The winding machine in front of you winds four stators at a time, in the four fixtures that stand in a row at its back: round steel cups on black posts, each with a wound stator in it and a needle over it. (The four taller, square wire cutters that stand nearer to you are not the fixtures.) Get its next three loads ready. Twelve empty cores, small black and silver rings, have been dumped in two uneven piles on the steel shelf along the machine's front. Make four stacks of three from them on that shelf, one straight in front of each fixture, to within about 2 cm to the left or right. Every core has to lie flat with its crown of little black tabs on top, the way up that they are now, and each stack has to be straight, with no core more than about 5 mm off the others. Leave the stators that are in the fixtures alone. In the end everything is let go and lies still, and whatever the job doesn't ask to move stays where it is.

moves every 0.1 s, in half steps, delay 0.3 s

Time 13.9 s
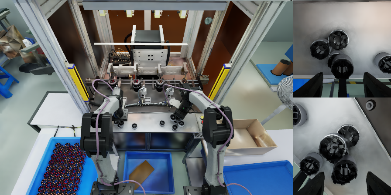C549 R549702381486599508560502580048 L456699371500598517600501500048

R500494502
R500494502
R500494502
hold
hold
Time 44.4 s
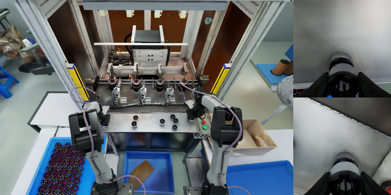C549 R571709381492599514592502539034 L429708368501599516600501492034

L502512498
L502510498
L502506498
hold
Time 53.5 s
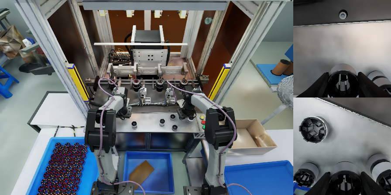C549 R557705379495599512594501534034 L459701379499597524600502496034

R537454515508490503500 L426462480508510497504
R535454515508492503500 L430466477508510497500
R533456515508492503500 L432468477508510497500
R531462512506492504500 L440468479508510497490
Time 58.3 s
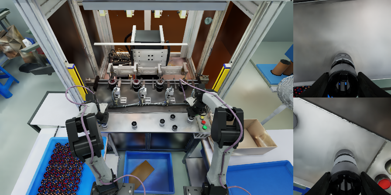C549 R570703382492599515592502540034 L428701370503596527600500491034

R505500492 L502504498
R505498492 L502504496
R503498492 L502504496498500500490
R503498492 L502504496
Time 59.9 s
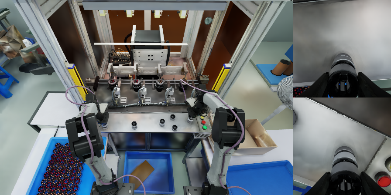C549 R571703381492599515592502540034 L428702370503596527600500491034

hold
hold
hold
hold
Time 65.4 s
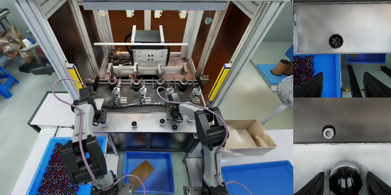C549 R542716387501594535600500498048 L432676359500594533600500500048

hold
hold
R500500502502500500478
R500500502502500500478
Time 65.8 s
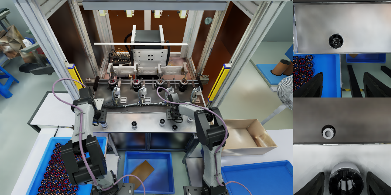C549 R542716387501593536600500498048 L432676359500594533600500500048

R500500502500500500488
R500500500500500500493
R500500500500500500493
R500500500500500500493
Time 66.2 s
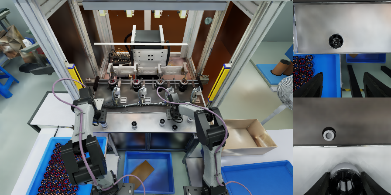C549 R542716388501593536600500497034 L432676359500594533600500500048

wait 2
R500452500
R500402500
R481386481
R457376469
R438396451506500502490
R430424447
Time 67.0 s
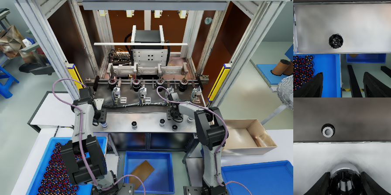C549 R542714387501594534600500497034 L432676359500594533600500500048

R453450458
R465466467
R472468474502506500490
R472468478504506502490
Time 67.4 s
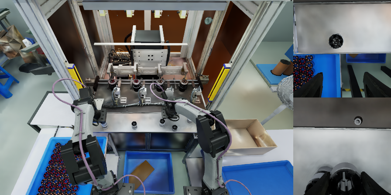C549 R531702381500593536600500500034 L432676359500594533600500500048

R472468480504504502490
R479468488506504502490
R494476494506504502490
R504482500506504502490
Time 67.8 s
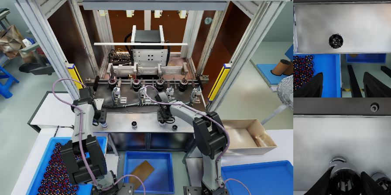C549 R526702377501594534600499499034 L432676359500594533600500500048

R508488501506504502490
R504488504506504502490
R503488510508502501490
R503492508506502502490
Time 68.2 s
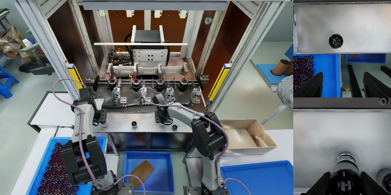C549 R522703374501594534600499499034 L432676359500594533600500500048

R503494508506502502490
R504492504
R504492502
R506492500
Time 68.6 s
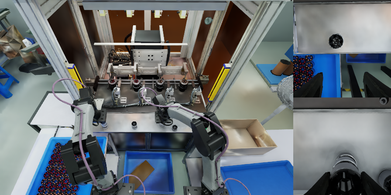C549 R523704375501594535600500498034 L432676359500594533600500500048

R506492500
R506492500
R506492498
R506492498
R506492498
R504494498
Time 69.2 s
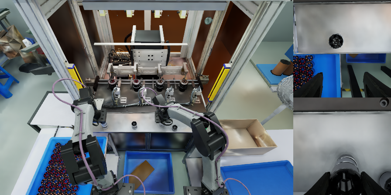C549 R522704375500593536600500498034 L432676359500594533600500500048

R502494498
R502494500
R502494500
R500494500
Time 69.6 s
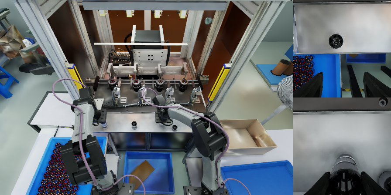C549 R523704375501593536600500498034 L432676359500594533600500500048

R498494500
R498494502
R498494504
R496494504
R496496504
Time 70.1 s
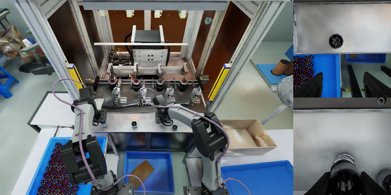C549 R523704374501593535600499497034 L432676359500594533600500500048

R496498504
R498498504
R498498504
R498498504
R496498504
R496498504
R496498504
R498498504502500502516
R498498504502500500516
R496498502502498500512
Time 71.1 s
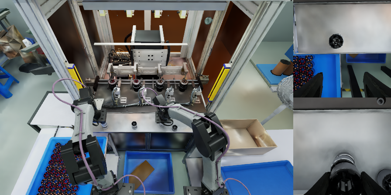C549 R523703374501593536600500497034 L432676359500594533600500500048

hold
hold
hold
hold
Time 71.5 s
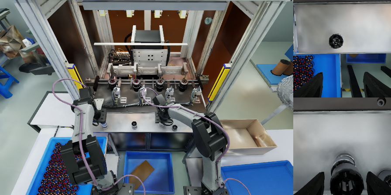C549 R523703375501593536600500498048 L432676359500594533600500500048

hold
R502450500
R502402500
R529416490
R558458473
R565512459490500495500
R577552454483500493500
R569558459486498497500
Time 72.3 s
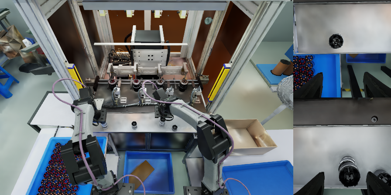C549 R522690377498591542600503498048 L432676359500594533600500500048

R555544464490496499500
R542536479
R527534490500496504500
R523544486
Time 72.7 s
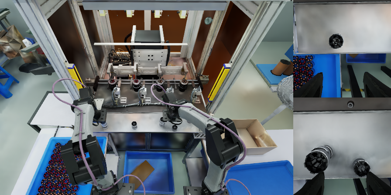C549 R535694371503593537600499496048 L432676359500594533600500500048

R523542486
R515532491
R506528494
R500526496
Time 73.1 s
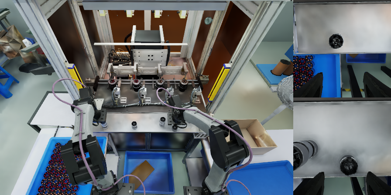C549 R541698368503593537600498497048 L432676359500594533600500500048

R498530494
R497532492
R499536490494498502500
R499540490494498502500
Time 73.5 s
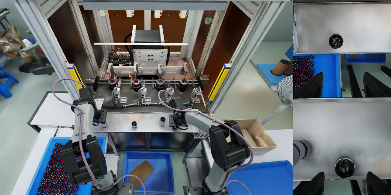C549 R543701368502592538600499497048 L432676359500594533600500500048

R499536490492498503500
R501534488492498503500
R501532488492500501500
R501534486490500501500
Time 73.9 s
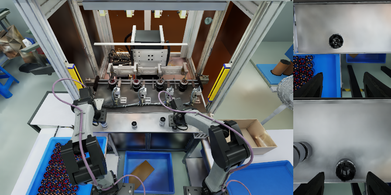C549 R543702369501592540600500497048 L432676359500594533600500500048

R503534486490500501500
R503534486490500501500
R503532486490500501500
R501524490492500501500
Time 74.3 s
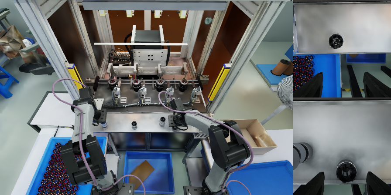C549 R542702369501591540600500498048 L432676359500594533600500500048

R500510496
hold
hold
hold
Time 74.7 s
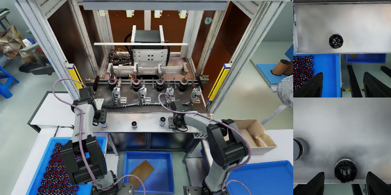C549 R543706367501593537600500498048 L432676359500594533600500500048

R502514500
R502526500
R502536500
R500534500
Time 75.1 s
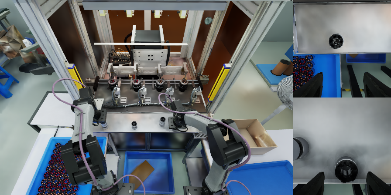C549 R543706367500593536600501498048 L432676359500594533600500500048

R498524504
R498518506
R498516506
R500518504
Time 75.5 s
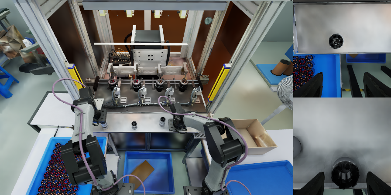C549 R543711366501594535600500498048 L432676359500594533600500500048

R500518504
R500514502
R498508502
hold
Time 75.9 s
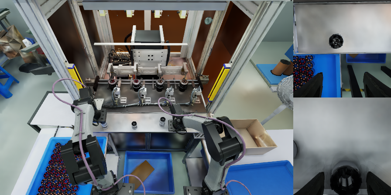C549 R543714367500593536600500498048 L432676359500594533600500500048

hold
hold
hold
hold
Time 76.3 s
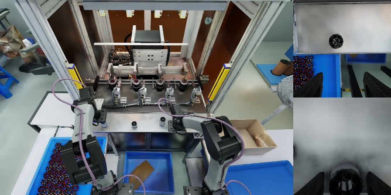C549 R543715367500593536600501498048 L432676359500594533600500500048

hold
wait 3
R500498500500500500478
R500498500500500500478
R500498500500500500488
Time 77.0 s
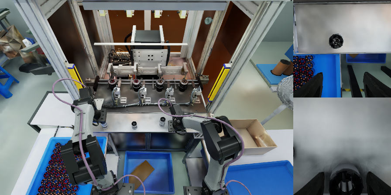C549 R543716367500593536600501498048 L432676359500594533600500500048

R500498500500500500493
R500500500500500500493
R500500500500500500493
hold
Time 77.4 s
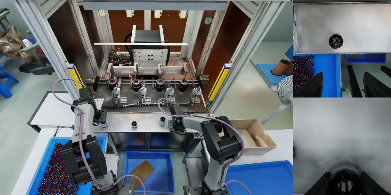C549 R543716367500593536600501498034 L432676359500594533600500500048

hold
R500466500
R500432500
R500398502
R499370508
R459368511506496502490
R422382502502492500490
R403416493498492498490
R405442489496494498490
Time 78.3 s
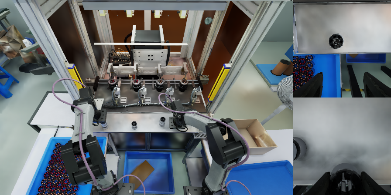C549 R543707367501594535600500498034 L432676359500594533600500500048

R423468490494500496490
R457486491494504494490
R454486498498504494490
R442480500
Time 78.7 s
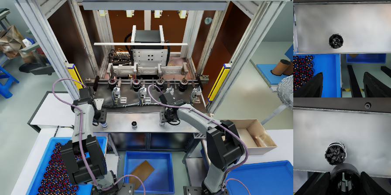C549 R526691370495592538600503506034 L432676359500594533600500500048

R420476508502502498504
R438480507502502500490
R442486504502502498493
R442490502502502496493
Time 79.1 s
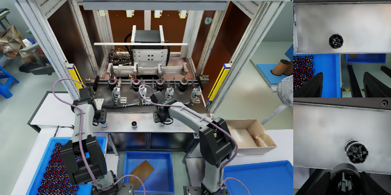C549 R518690369497593535600501507034 L432676359500594533600500500048

R424492508502500496493
R438492503
R438498503
R442502502502502498490
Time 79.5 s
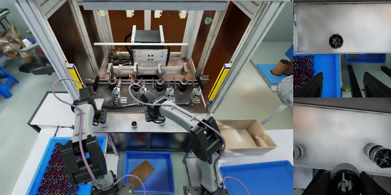C549 R505689370496593536600501510034 L432676359500594533600500500048

R427506510
R444504504502500498490
R446510502
R454514502502500498490
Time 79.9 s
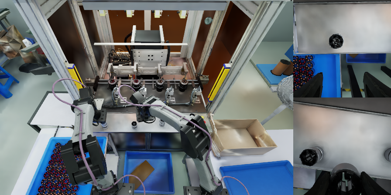C549 R493691371495593535599501513034 L432676359500594533600500500048

R452516506
R458518503
R464512503504502498490
R476502504504502498504
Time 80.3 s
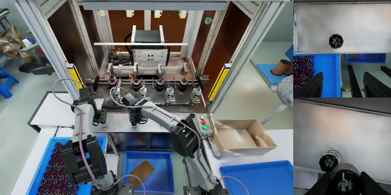C549 R483695371494593535599501515034 L432676359500594533600500500048

R488500505
R496504504504504498490
R500508504
R500512504
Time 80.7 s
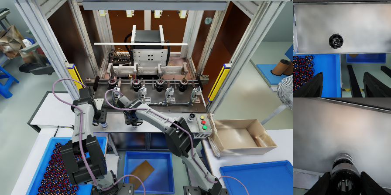C549 R477699371493594534599501517034 L432676359500594533600500500048

R500518504
R500522504
R498518504
R498512504
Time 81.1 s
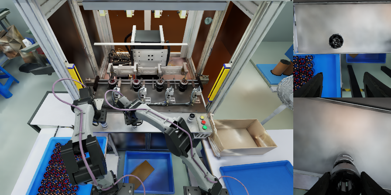C549 R477700371494594535599501516034 L432676359500594533600500500048

R498506504
R498504504
R500502504
R500504504
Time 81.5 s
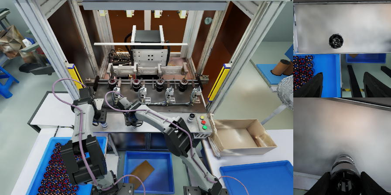C549 R477702371494594534599501516034 L432676359500594533600500500048

R500504502
hold
hold
hold
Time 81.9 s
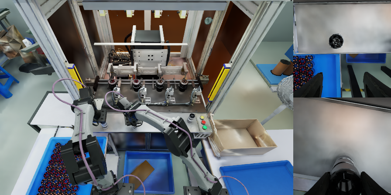C549 R477702371494593536599500515034 L432676359500594533600500500048

R500500502500500500504
R500500500500500500490
R500500496500500500493
R501500492500500500493
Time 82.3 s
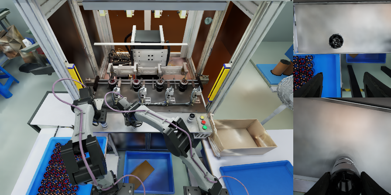C549 R477702371495593536599499515034 L432676359500594533600500500048

R499500492500498500493
R500494494
R500492494
R502492494
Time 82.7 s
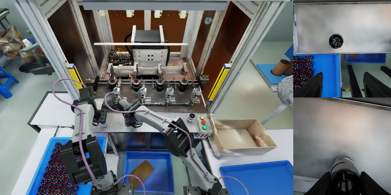C549 R477703371496593536599499515034 L432676359500594533600500500048

R502492494
R502492494
R502492494
R502492494
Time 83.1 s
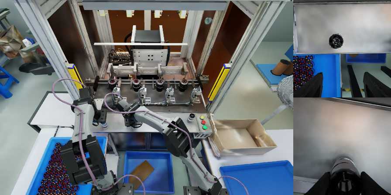C549 R477703371496593537599499515034 L432676359500594533600500500048

R502492494
R502492494
R500492496
R500492496
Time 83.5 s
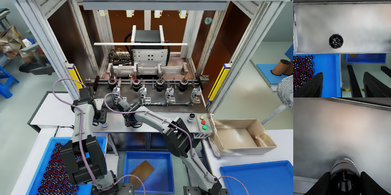C549 R477703371495593537599499515034 L432676359500594533600500500048

R498492498
R498492498
R498492500
R498492502
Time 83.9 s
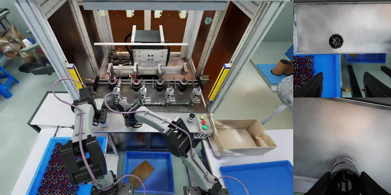C549 R477703371495593537599499515034 L432676359500594533600500500048

R498492502
R498492504
R496492504
R496494504
